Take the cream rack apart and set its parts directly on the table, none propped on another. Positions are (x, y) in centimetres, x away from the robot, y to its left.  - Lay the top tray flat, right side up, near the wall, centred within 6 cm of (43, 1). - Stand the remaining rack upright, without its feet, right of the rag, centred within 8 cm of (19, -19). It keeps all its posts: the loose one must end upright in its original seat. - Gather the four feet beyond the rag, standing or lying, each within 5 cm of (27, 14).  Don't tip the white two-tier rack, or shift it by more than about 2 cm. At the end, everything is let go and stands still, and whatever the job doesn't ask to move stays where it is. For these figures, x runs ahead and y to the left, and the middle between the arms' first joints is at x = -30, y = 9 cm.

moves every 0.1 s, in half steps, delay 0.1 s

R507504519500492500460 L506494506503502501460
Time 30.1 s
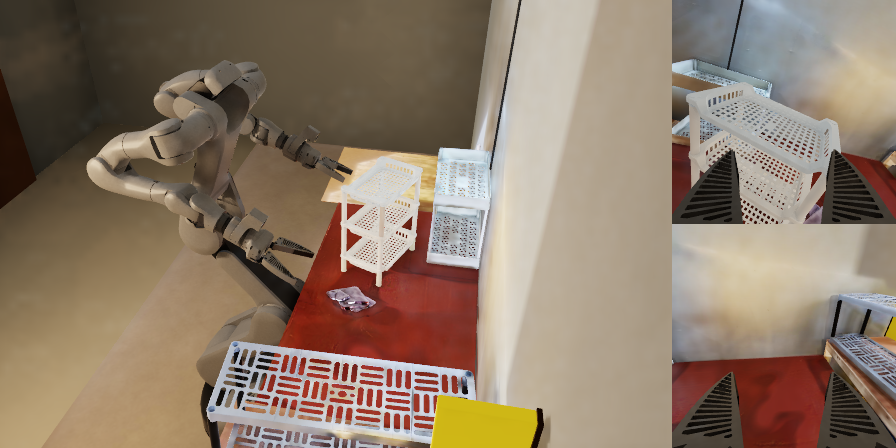C534 R477762577587537468466497406119e332717651 L509758702587536467477470407119e356695743

R514508538500486500460 L515490512505504502460
R519512553500478500460 L520484510504506501462e520516555
R524512566501474497480 L520482508504508501486e525514570
R523510564501474497490 L516486503507510502494
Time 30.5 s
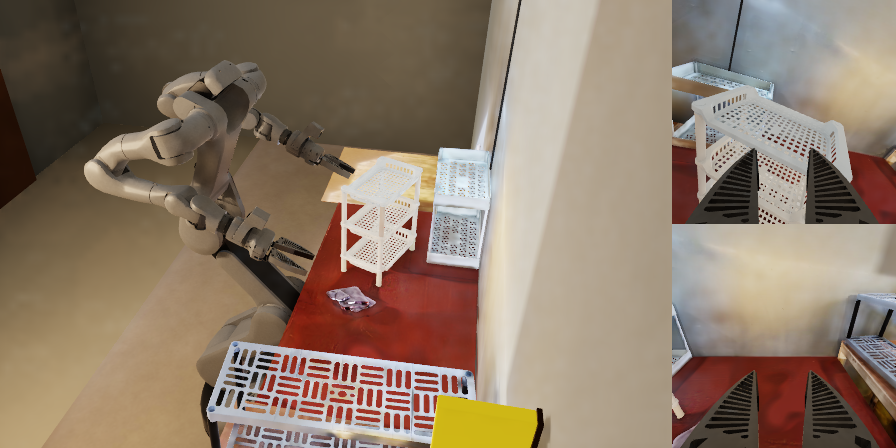C534 R480763585590537478477498403060e331717648 L512756705586539466475473407063e358697748

R523512564501474497500 L522484507507508502500
R524512566501474497500 L528480513507508502500e536528557
R525512568501474497500 L531478514507510502500e545528571
R525510570499476498500 L529482509509512501500
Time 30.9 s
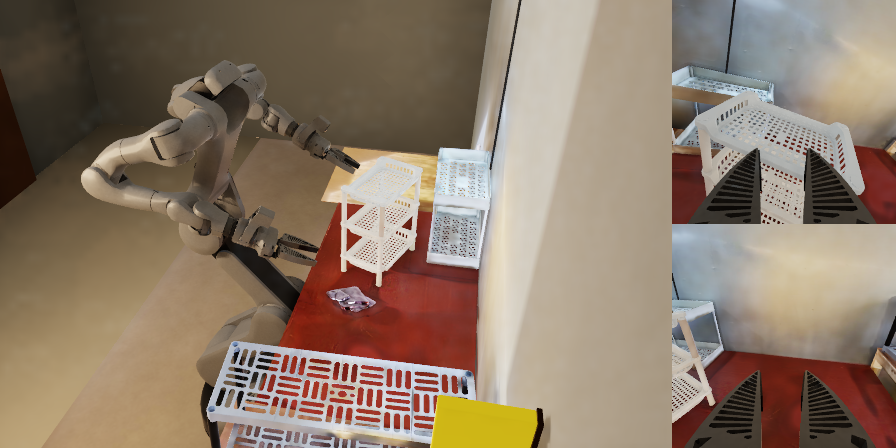C534 R484766598593536495495498400054e330721641 L517753709583542464471478407059e364702758

R525510574502476499500 L531484510509512501500
R522514573500476500500 L533486514509510501500
R514512550500484500500 L522492509506506500500e540510547
R511512549500486500500 L523492511506506500500e544496552
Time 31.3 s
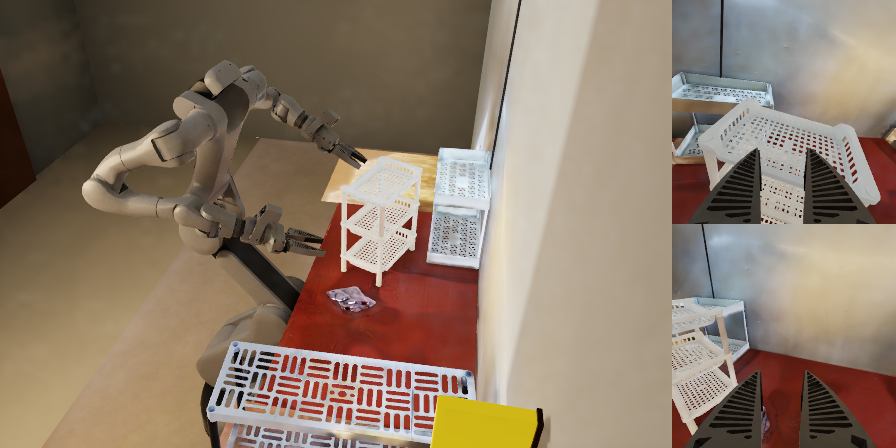C534 R489768612593535510511499401054e330725634 L522750712580546461464483408059e373708769

R514514563500484500500 L526492520508508504500
R517516570498482501500 L531492521510510503500
R511512549498486501500 L524494513507508502500
R510510550500488500500 L524496513507508502500
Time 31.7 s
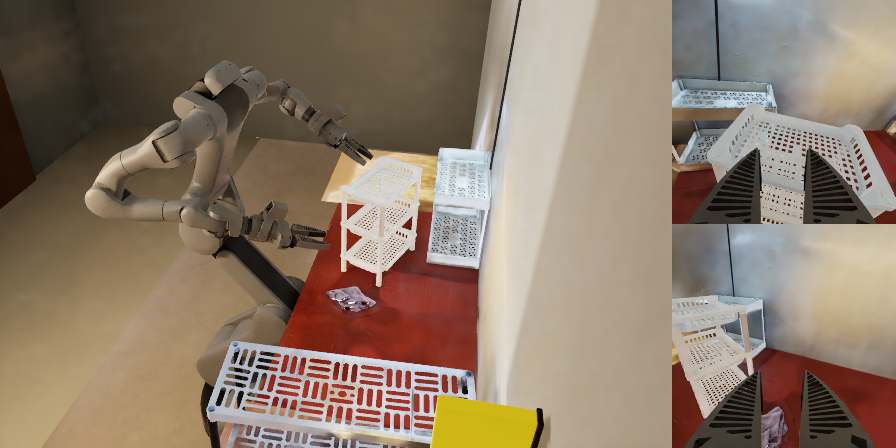C534 R492770624591535520521499402054e332729630 L527749716577549459460487409059e382707778

R511514564500486500500 L528498519507508502500
R513516570498486501500 L532500523509508501500
R510512545498490501500 L522500513505506502500e537478531
R509510543498492501500 L521500511505506502500e538476529
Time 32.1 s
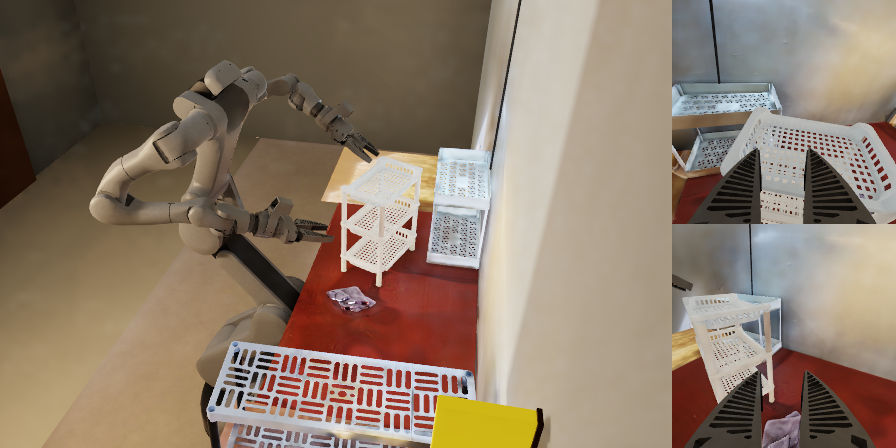C534 R494773637589535528530499405054e334732627 L532748720574552458456491411059e391706785

R509514560498492501500 L526500520507508502500
R509516567498490501500 L529500521508508504500
R507512544498494501500 L521502518507506502500
R507512544498496501500 L522502513505506502500
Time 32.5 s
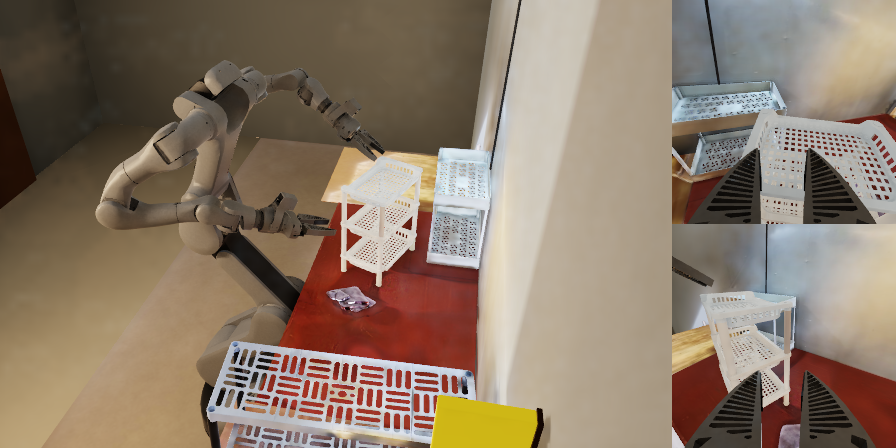C534 R495775649587536534536499407054e336734626 L537749724571555457452494413059e399702790

R507514559499494503500 L527504522507506502500
R507516566499494503500 L530504523509508501500
R507510544 L521502518507504502500
R507512542498498501500 L517502513504504501500
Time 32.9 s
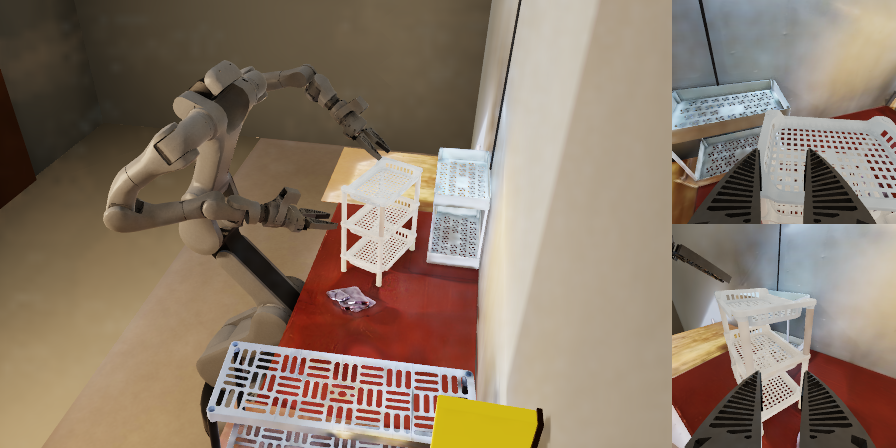C534 R496777661585537537540500408054e338737627 L542749727569558456448497415059e405699793

R505512549 L517502511
R506512545499498503500 L517500513503502501500
R506510534e513512502 L512500509503502501500
R506506528498498501500 L509500507504502501500
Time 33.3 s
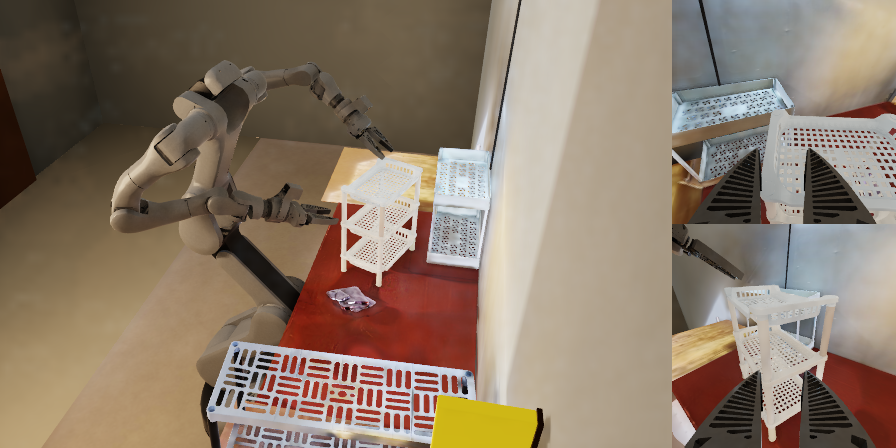C534 R497779671584538538541500409054e340738629 L545750730567559456446498416059e409698795

R504506516 L506500506
R502506512 L507502508
R501506515 L508502510503502501500
R501506515 L507502508
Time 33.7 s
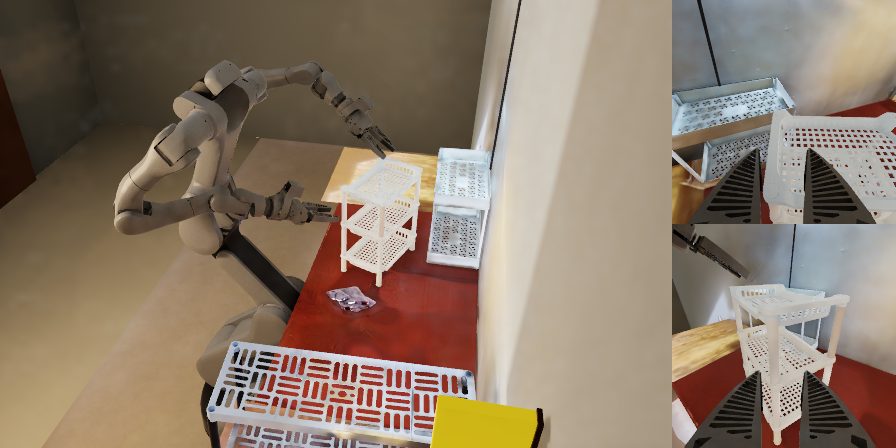C534 R497780675584538539542499409054e342739629 L546750730567560456445499416059e411697795

R502504512 L507502508
R503504509 L505502507
R503504508 L505502507
R502504510498498501500 L506502506502502499500
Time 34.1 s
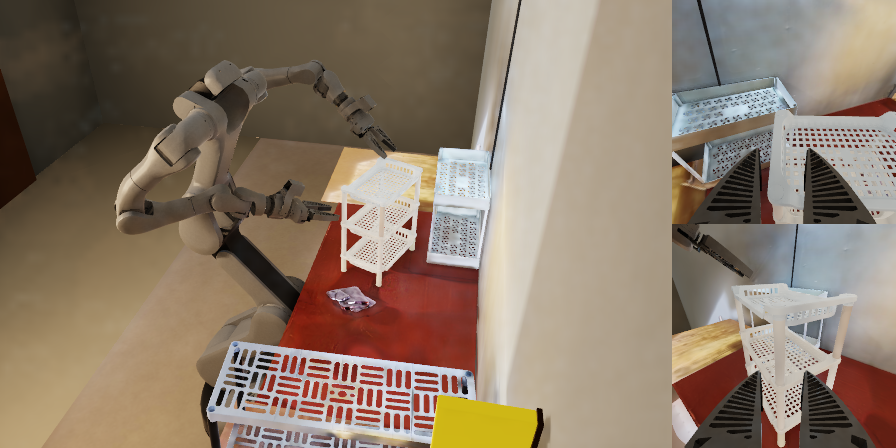C534 R498780678584538539542499409054e342740630 L547750731566560456445499417059e412696796

R502504510 L506500504
R502502506 L503500503
hold
hold
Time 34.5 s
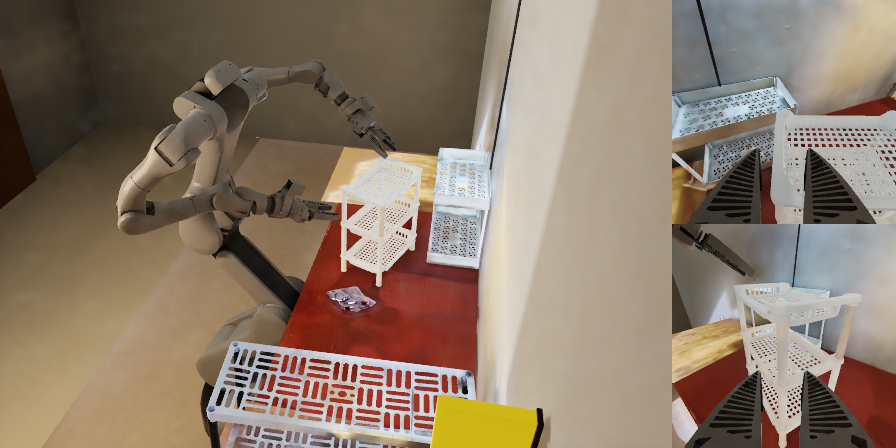C534 R498780679584538539543499410054e343740630 L548750732566561455444500417059e413696796

hold
hold
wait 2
R506504506500500500491 L503508497502500499496
R516508509500500500491 L507516495
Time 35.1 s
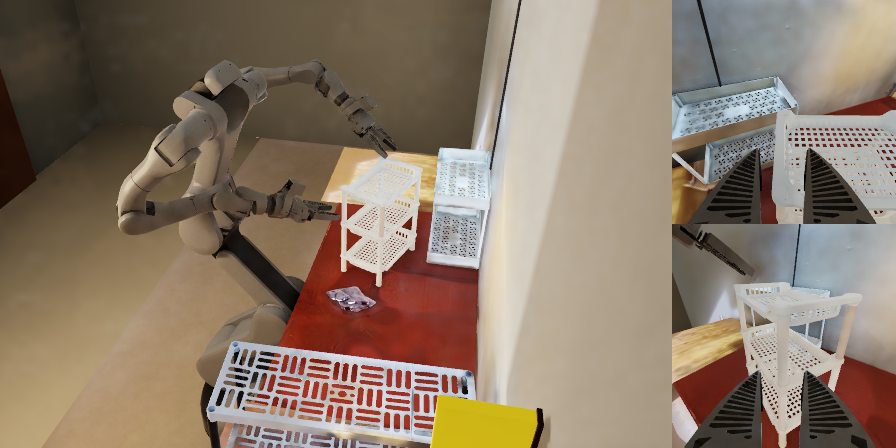C534 R498781679583539539543499410052e343741630 L548750732566561456444500417058e413696796

R529512511 L514528491
R539516514 L520536491
R544516516 L522534490
R545514518 L522534490
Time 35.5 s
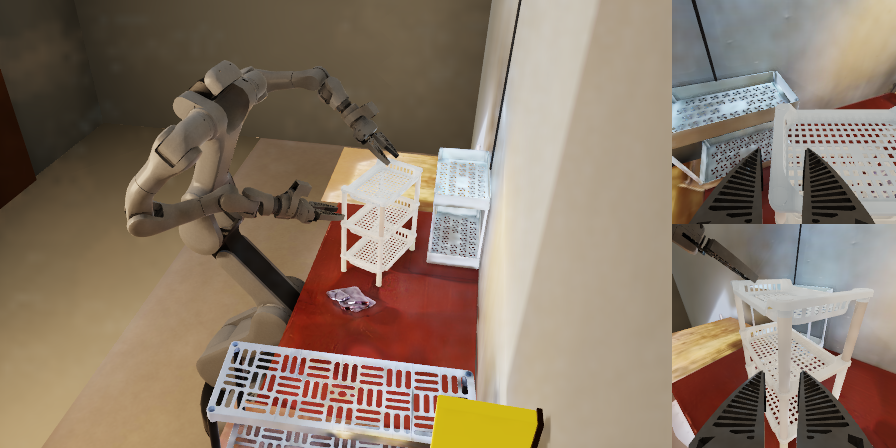C534 R504784682583539540543499410045e349744633 L550757730566561456444500417055e416697796

R536510512 L519526493
R528508507 L515516495
R515504501500502500460 L509506497500500500460
R508500497500502500460 L506500500500500500460
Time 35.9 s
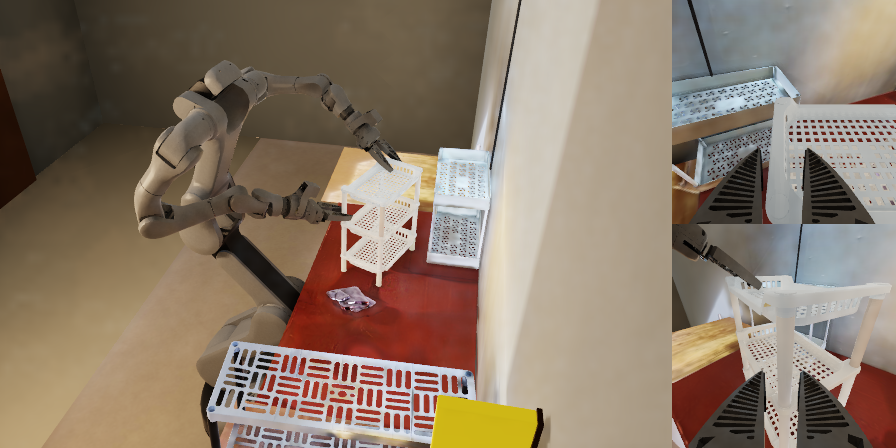C534 R510786685583539540543499410034e355747635 L553763729566561456444501417045e419698796

R501500497500502500476 L503498501500500500466
R500500500500500500481 L500498500500500500467
R502498499500500500481 L499498498500500500467
R501498497500500500481 L499498498500500500467
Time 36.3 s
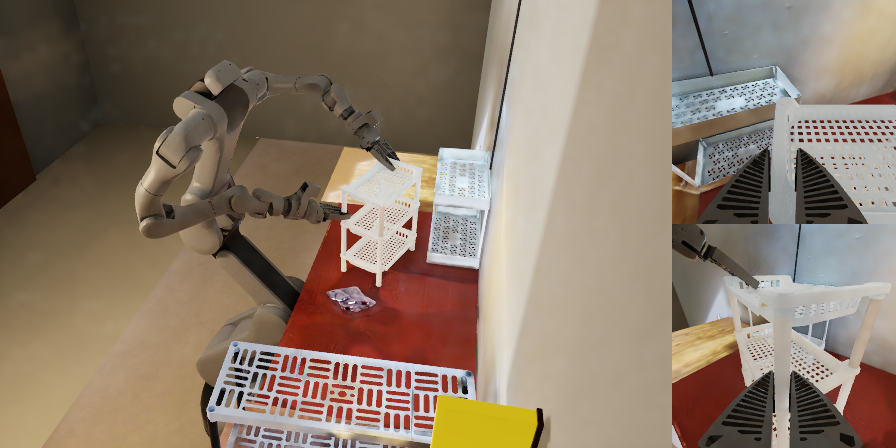C534 R510786685583539539543499410020e355748635 L554763729566561456444501417034e420698796

R499500498 L500492500
L500486500
R499498498 L499480496
R501496497 L499474496
R501490497 L501466496
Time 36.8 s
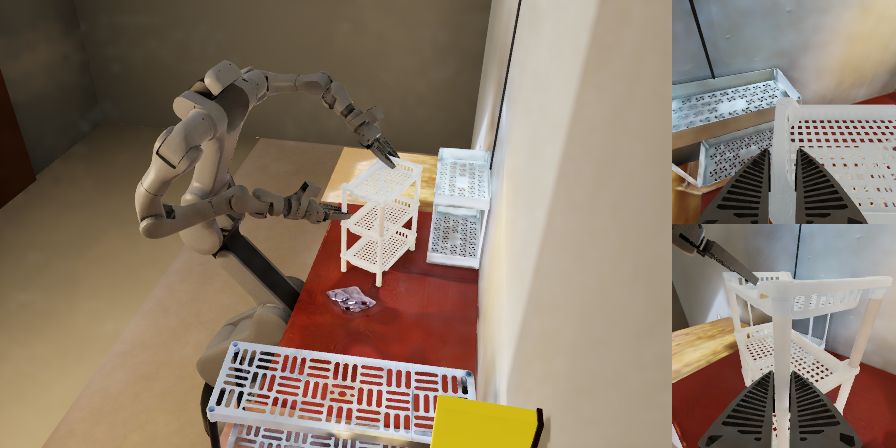C534 R510786685583539539543499410020e355748635 L554760729566561456444501417034e420697797

R500486500 L499460496
R500480500 L499454496
R502476499 L498456494
R504476499 L498468494
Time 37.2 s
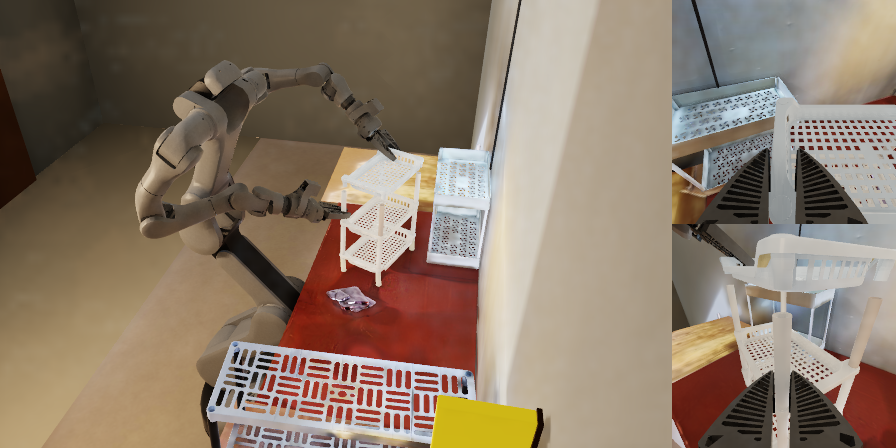C534 R510785685583540539543499410020e355748636 L554751729566561456444501417034e420696797

R504472499 L498466494
R504466501 L499454496
R504466501 L499462496
R504470499 L499476498
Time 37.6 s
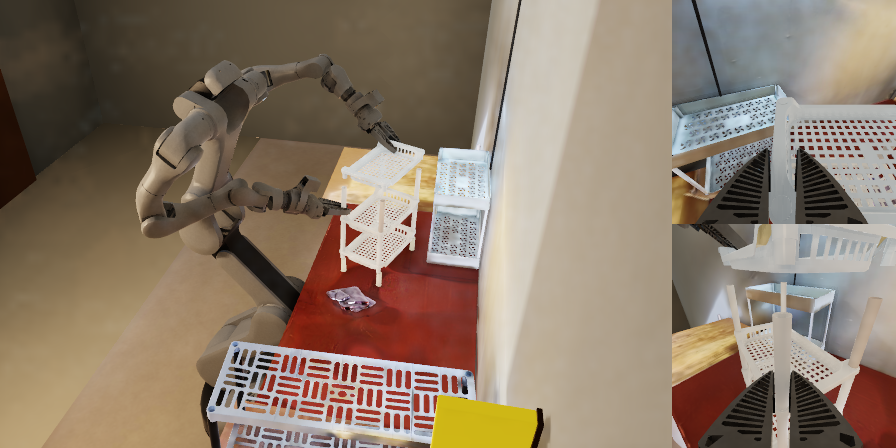C534 R510781685583540539543499410020e356748636 L554744729566561456444501417034e421695797

R504480499 L497488499
R502488499 L497496499
R502490499
R502490499
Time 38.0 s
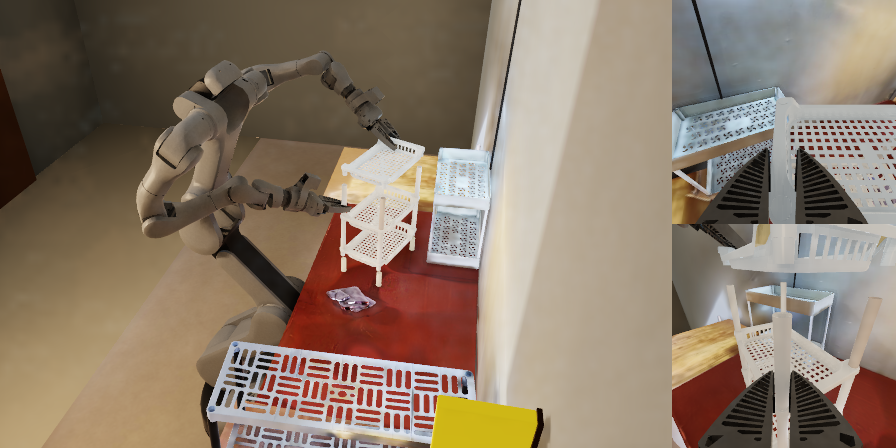C534 R510779685583540539543499410020e356748636 L554742729566561456444501417034e422694797

R502492499
R502492499
R502492499
R502494499
R502494499
R502494499
R500496500
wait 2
R502496499
R502496499
hold
R495498487 L508500487
R492498473502502499490 L516500473500498500490
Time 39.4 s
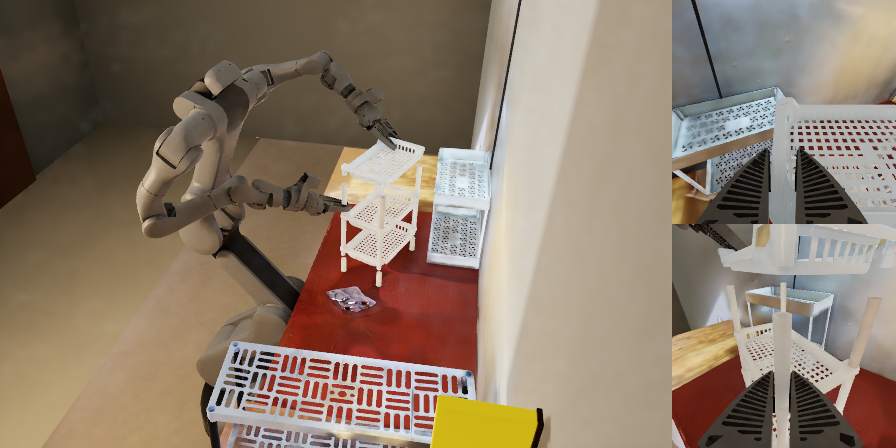C534 R510778684583539539543499410020e355747636 L554741728566561456444501417034e423694797

R483500453 L525500453500496500490
R476500445500504500490 L534498441500494500490
R478502451 L534494447499494498490
R476504451 L538492446499494496490
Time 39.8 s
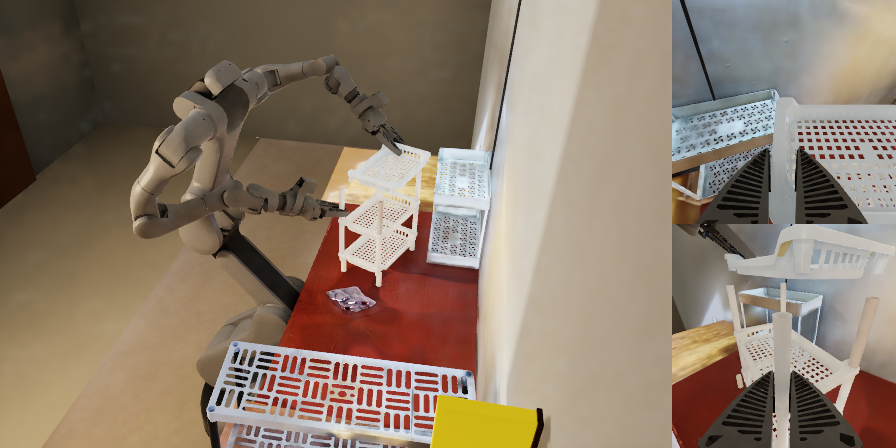C534 R508777674585539537541498409020e351746633 L558742719567562458447500415034e432693797

R474502441503502501490 L540494439499494498490
R472500440503504501490 L541492436501494497490
R478502463 L530492455
R479502461 L528494454499496498490
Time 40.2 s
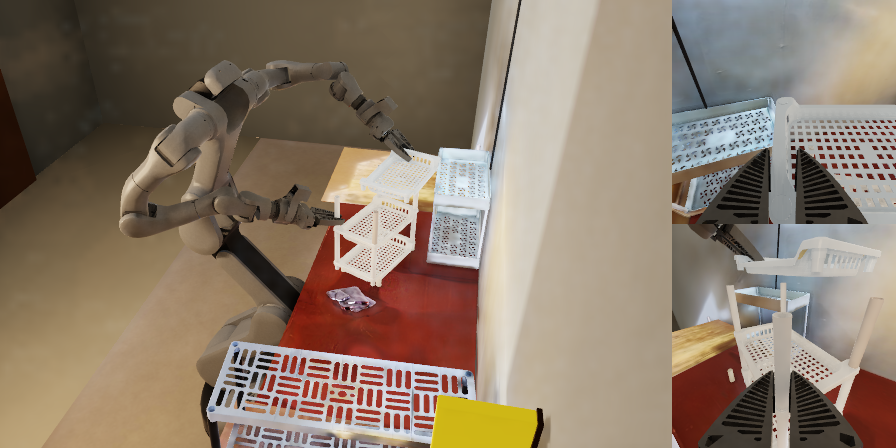C534 R504777662585539535539498408020e346743629 L565742708569561462451500413034e445688795

R476500445501502502490 L535498443500494500490
R473500437500504500490 L540494434501494497490
R480502463 L530492453
R480502463503502501490 L527494452499496498490
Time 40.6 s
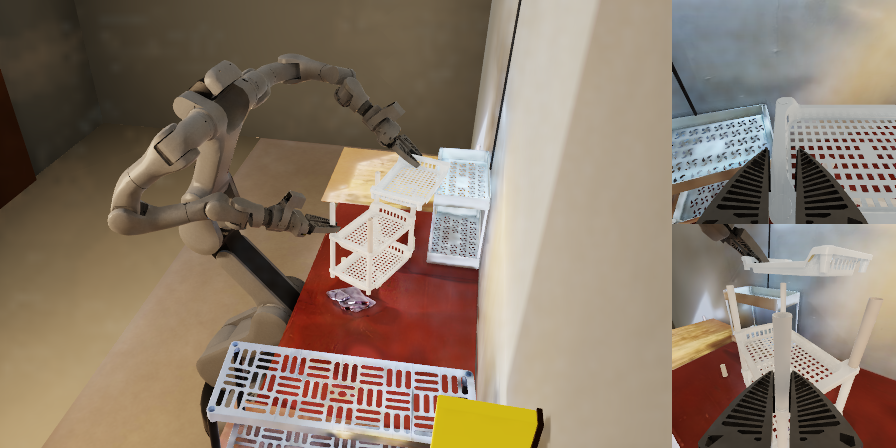C534 R500777651586539533537498407020e341739627 L571742697571561464454501411034e456681791

R476500447 L533500443
R473500437501504502490 L536498434500496500490
R480502463 L545458448499496492490e565520474
R482502462502502499490 L556442431498494488490e584548467
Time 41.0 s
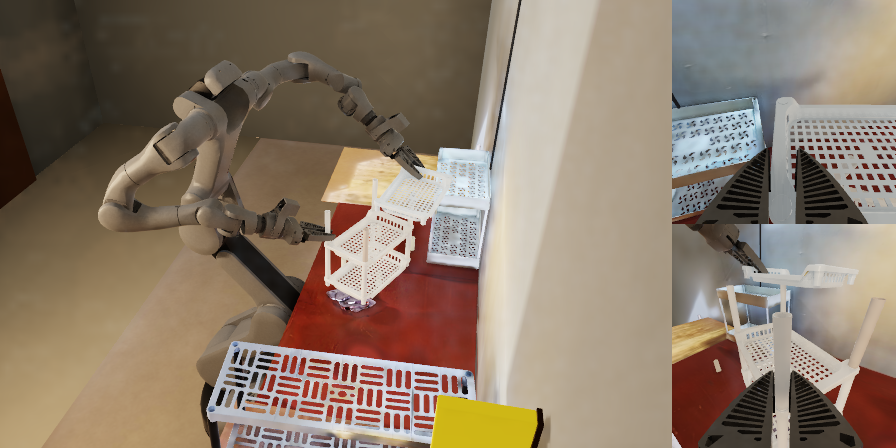C534 R496778640586539532535498406020e338736626 L572749690568565467456500410034e466679786

R478500446502504499490 L560442412496494489490e604586454
R475504437 L560442389497494491490e621604435
R481504460 L549440384497500491490e610584434
R481506458503504501490 L546436368496502489490e612542423
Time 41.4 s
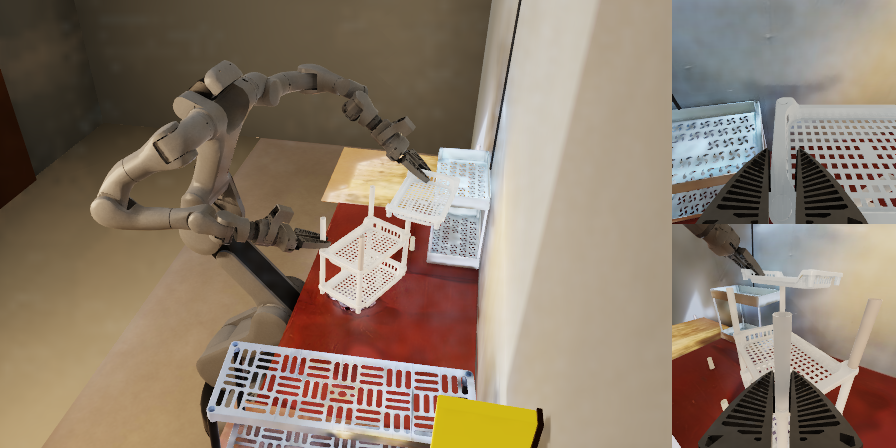C534 R492777630587539530533498406020e335734625 L578750685570565471462500408034e476688782

R477506442 L548438374496502489490e605476426
R474508435501506502490 L553438400496498489490e589426436
R482506457 L552438445495494487490e557424458
R481508458 L551450447496494489490e553430453
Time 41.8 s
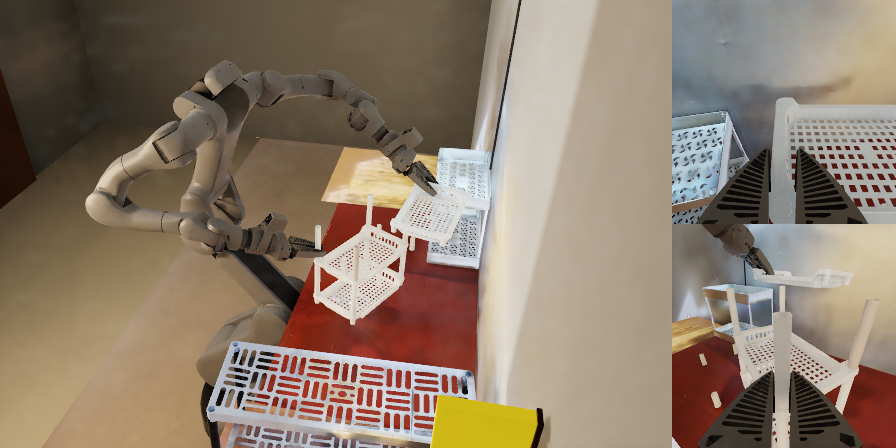C534 R489778619588539528531498405020e334732625 L581750665570565470460500408034e494688769

R477508442502504499490 L550462439496494489490
R475510432502506499490 L547468430494494489490
R482506457 L537466448495496491490
R482508456503504501490 L527486456497498492490
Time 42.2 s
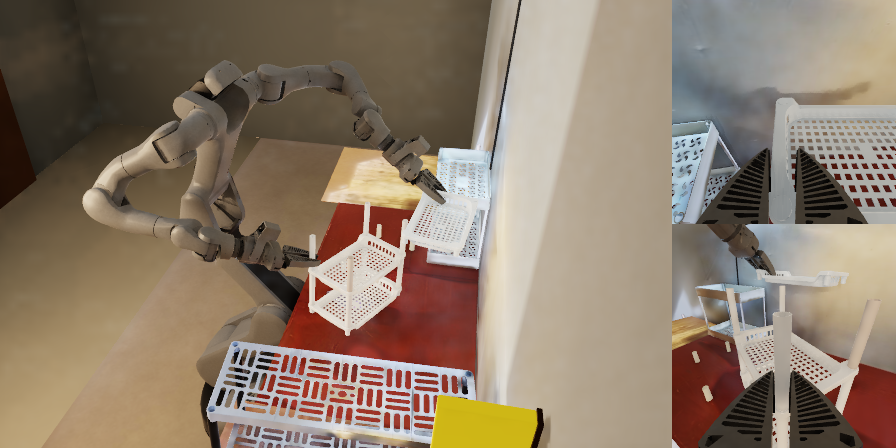C534 R485779608589538526529498404020e333732624 L587750654572563472463501407034e504678758

R479508442503506501490 L516530456
R475512430501508502490 L516540450
R482508457 L511532466
R484508455 L502548476e515512465
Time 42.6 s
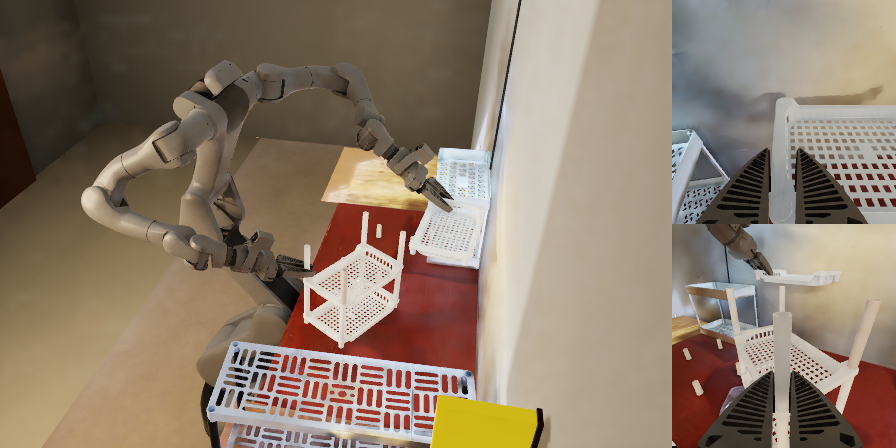C534 R481780597589539523525499403020e334732623 L590754645574561472464501407033e509678749

R479508442502504499490 L499562475e515520460
R479510429500508500490 L504558469
R485506454 L501544478
R487506454502504499490 L496554482
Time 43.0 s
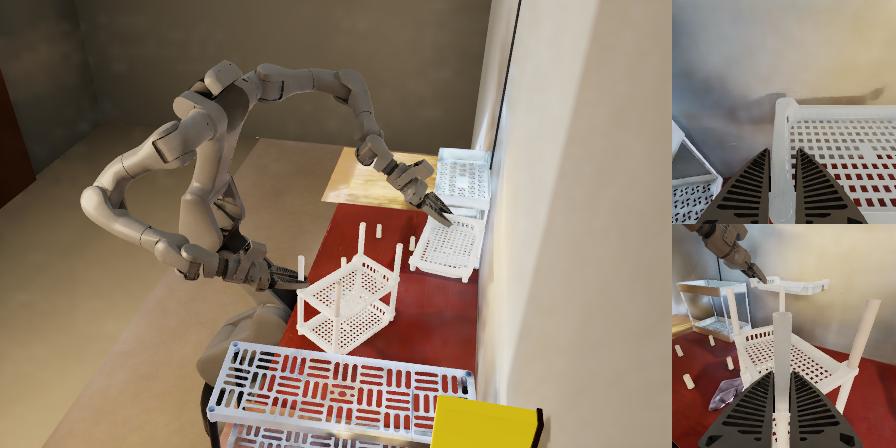C534 R477783587590540520523499403020e334733621 L590765640574561472464501407033e511682742

R483506440501506497490 L497562480
R479508429499506498490 L494576479
R485504452 L496554484
R491502465502504499490 L495554485
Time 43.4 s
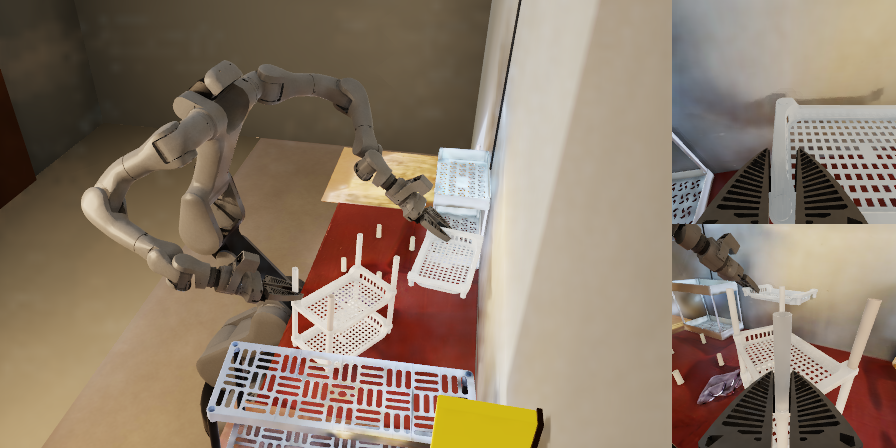C534 R473785576590539518520499402020e335734619 L589776636574561472464501407033e512689737

R491500465 L497564480
R489502459500504500490 L494576477
R494500472 L494552483
R495500474 L494554483
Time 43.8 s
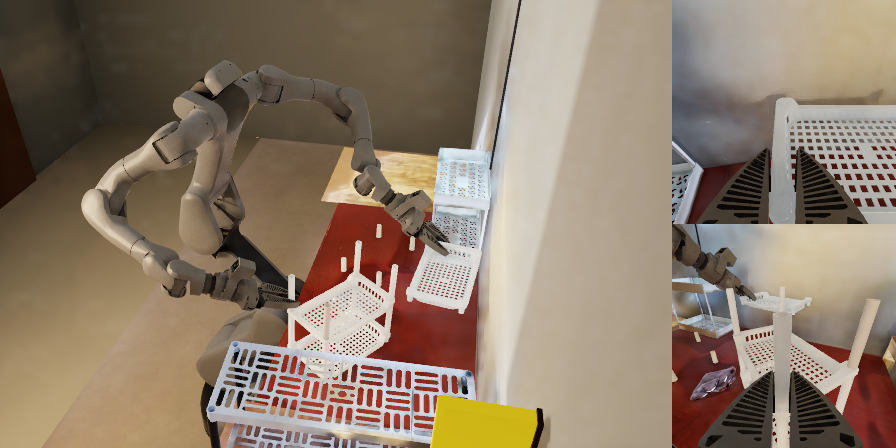C534 R471786570590540516518499402020e336735617 L589788633574561472464501407033e512695730

R491500469501504497490 L497564480
R491502465 L492576477
R495500474 L492552484
R497502480 L492554484
